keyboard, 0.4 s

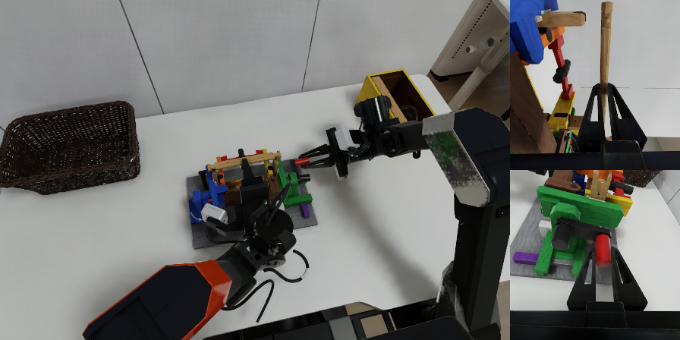R 112 596 373, -96 25 -13, -19 -24 95, 15. L -19 531 324, -21 1 98, -1 -100 1, 7. Camera 671, 0 86 51, 100 0 0

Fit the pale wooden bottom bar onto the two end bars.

R> x15 L> x7
